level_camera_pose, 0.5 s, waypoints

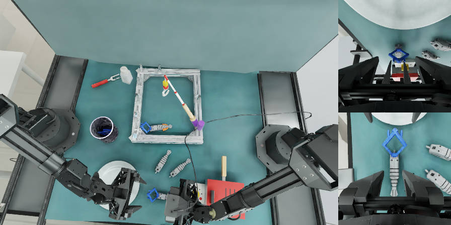R 6 756 -46, -62 77 12, 16 -2 99, 36. L -100 726 -29, 55 83 -10, 18 0 98, 71. Camera 802, 1 93 36, 100 -1 0
R501689238438577512516498599036 L475682243555583490518500598071

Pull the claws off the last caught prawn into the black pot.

R495696240438577513517498598036 L483686242555583490517500599071
